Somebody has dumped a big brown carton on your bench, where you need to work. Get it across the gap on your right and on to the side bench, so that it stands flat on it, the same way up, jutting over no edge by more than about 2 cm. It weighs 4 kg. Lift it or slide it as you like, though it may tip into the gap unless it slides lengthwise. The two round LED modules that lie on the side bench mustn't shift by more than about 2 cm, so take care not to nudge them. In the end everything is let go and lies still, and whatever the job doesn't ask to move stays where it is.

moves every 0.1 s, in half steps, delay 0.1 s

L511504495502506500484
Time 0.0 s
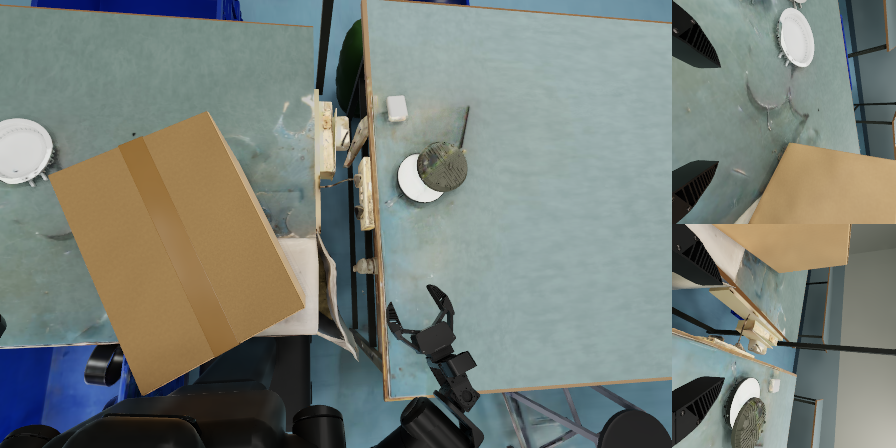C579 R561677243463526589592496539094e531693130 L343681237529560574593501463095e351671120

L524506490502514500485
L553516474503530497472
L576522465507544494479
L593532452506554490472
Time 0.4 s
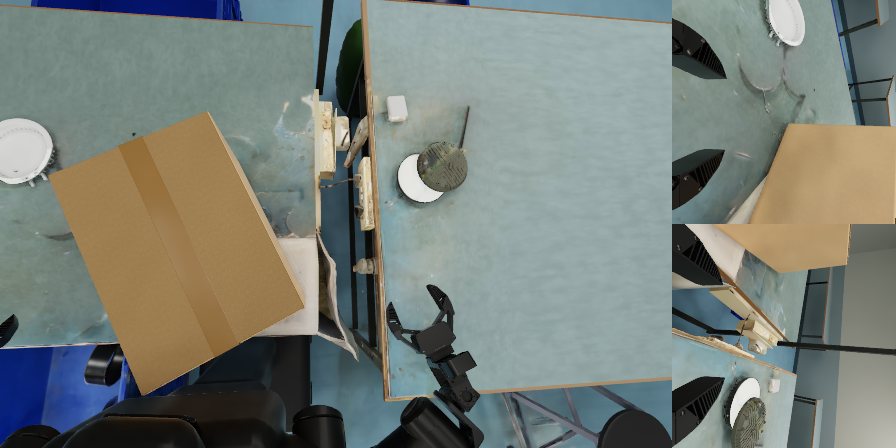C579 R561677243463526589592496539094e531693130 L352682234542557570585502447073e354670117

L604534447506560490481
L608536446505562488473
L610534446505564488481
L610532446503564487472
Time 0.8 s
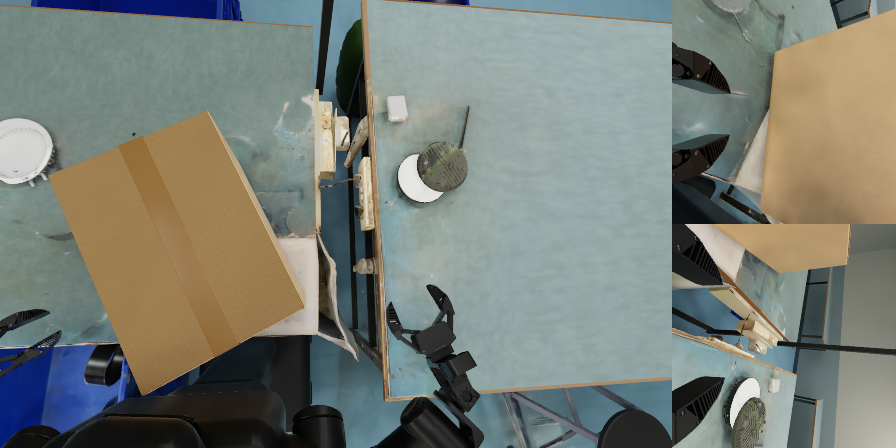C579 R561677243463526589592496539094e531693130 L374688223573550547554501416042e358669114

L610532446503564487480
L611532448501564487488
L611530448500566485500e431488554
L610528446499566486500e418484574
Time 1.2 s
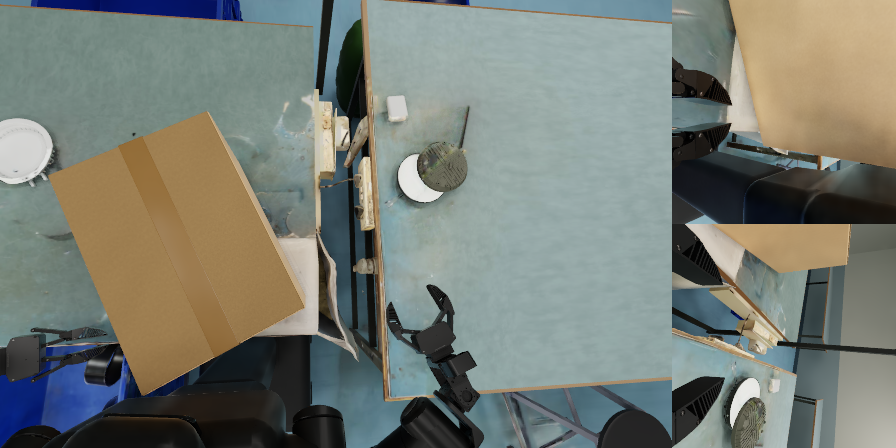C579 R561677243463526589592496539094e531693130 L397695211590543508509501400020e350671121

L609530442495566487500
L591524452497554488500
L573520461498544490500
L548512476497530495500e460492578
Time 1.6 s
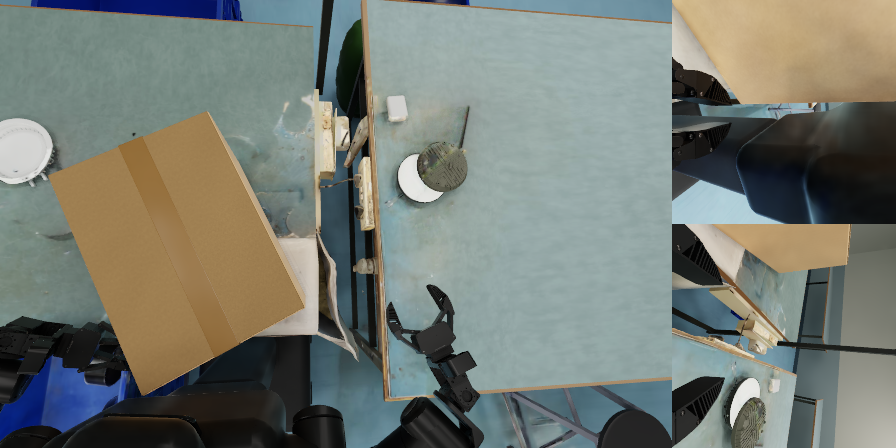C579 R561677243463526589592496539094e531693130 L417700201589535469467500406020e336670138

L528508487498518499500e469486557
L511506493500508500500
L503502497
hold
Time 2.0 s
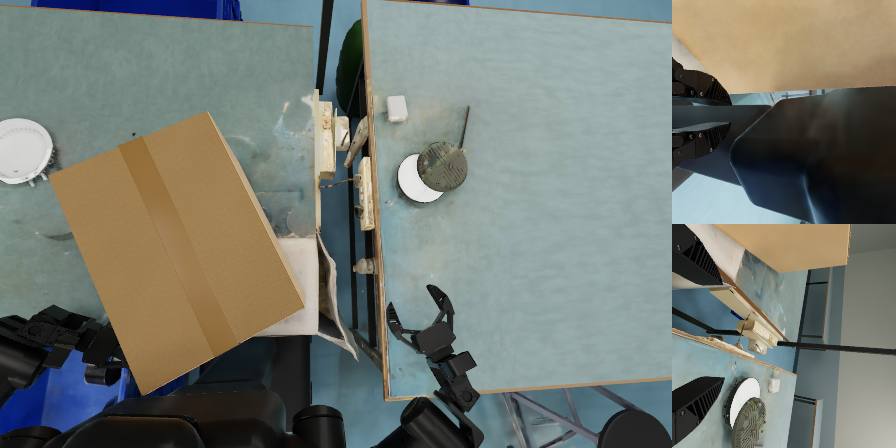C579 R561677243463526589592496539094e531693130 L423701198585533459456500410020e331669148

hold
L505502505
L511502512
L517504518
L522504521
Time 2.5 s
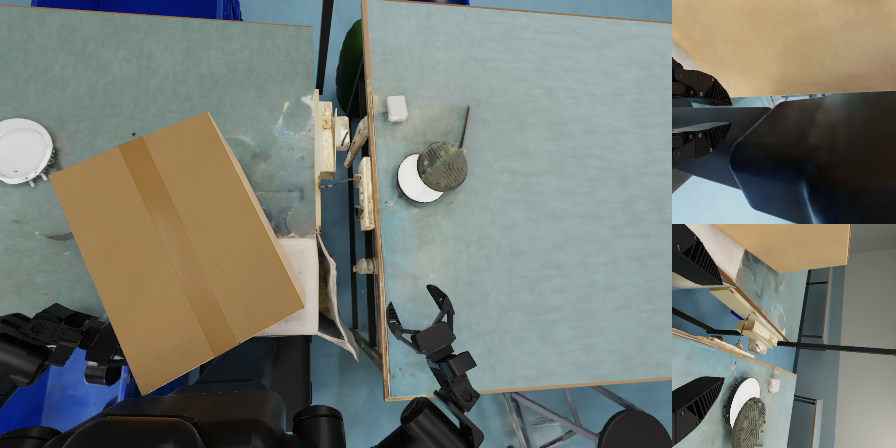C579 R561677243463526589592496539094e531693130 L424702199585533459457500410020e331670150

L516502515
L514502513
L514504515
L515502511498500499500
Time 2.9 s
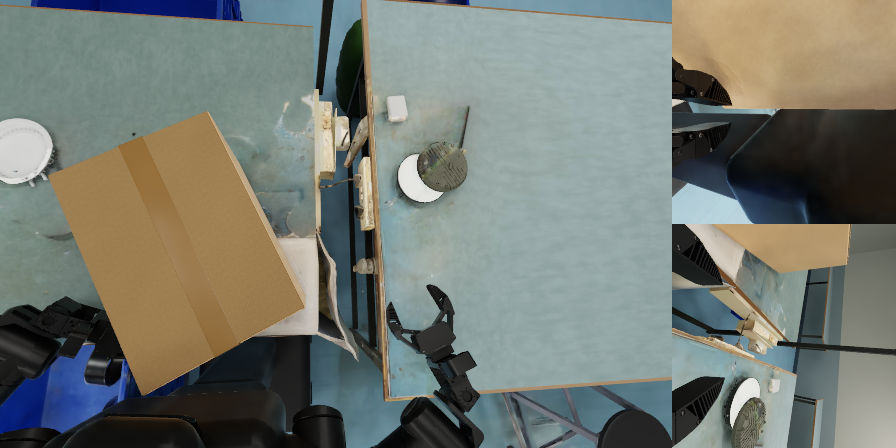C579 R561677243463526589592496539094e531693130 L428702203585533459456500410020e331672155

L514500507
L518500506500498498500
L522500505500496498500
L525498502
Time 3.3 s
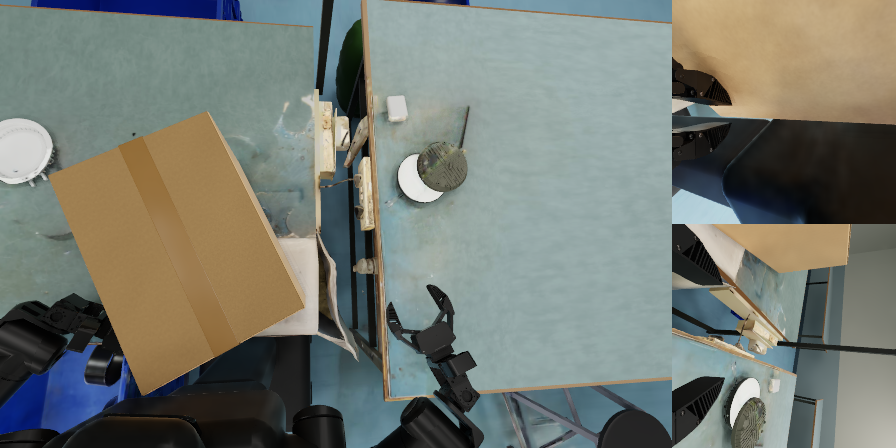C579 R561677243463526589592496539094e531693130 L431703204586532459457500410019e332674158

L530498503500494498500
L532496504501494498500
L530496503501494498500
L528496503501494496500
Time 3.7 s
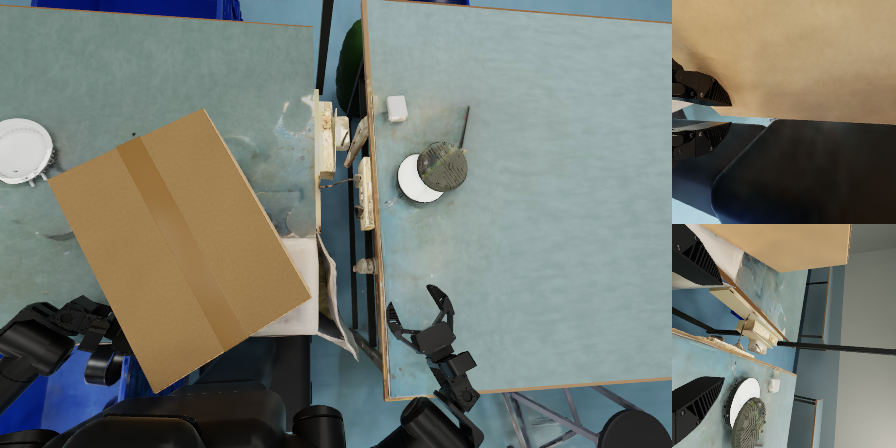C579 R561677243463526589592496539094e531693130 L436703204587532462460499408018e333676158

L528496505499496496500
L531496507499496496500
L531496507501494498500
L531496507501494498500
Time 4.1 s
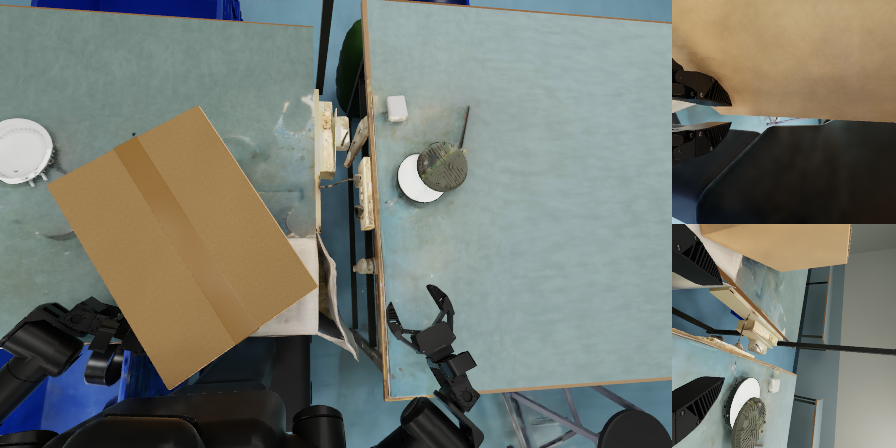C579 R561677243463526589592496539094e531693130 L441703205588530464462499407018e335679159

L528494505500494498500
L529494507499494496500
L529496507501496496500
L529496507501496498500
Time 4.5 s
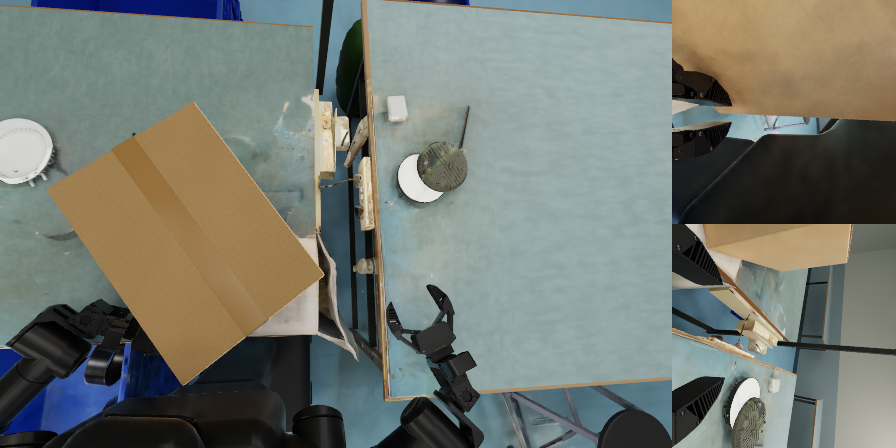C579 R561677243463526589592496539094e531693130 L446703206590529467466499406018e337682159

L529496507501494498500
L529494507501494496500
L527494508499494496500
L527496510
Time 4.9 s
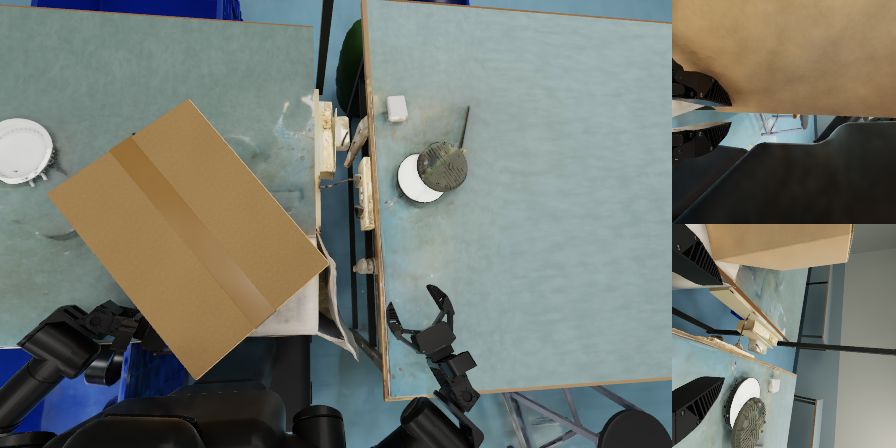C579 R561677243463526589592496539094e531693130 L451703207591528469469499405018e339685160

L530496511501496498500
L530496511501494498500
L530496511501494496500
L528496512501494498500
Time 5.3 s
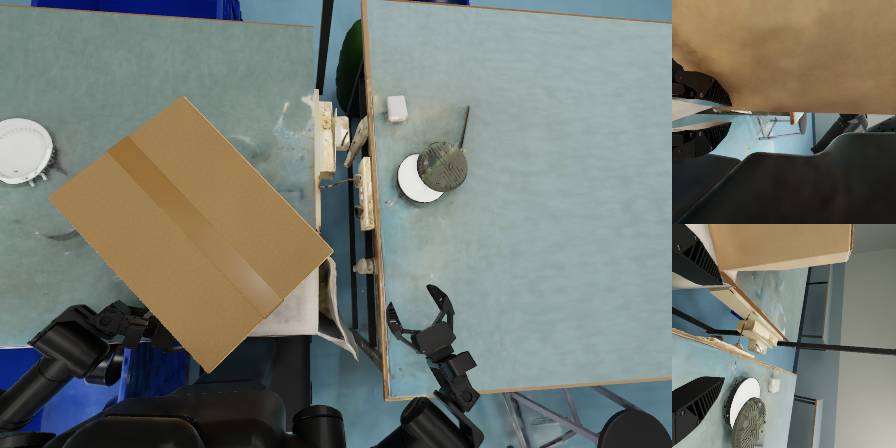C579 R561677243463526589592496539094e531693130 L457703208592527472471499404018e343689161

L528496514500494498500
L528496514501492498500
L528496514501492498500
L526498512500492500500
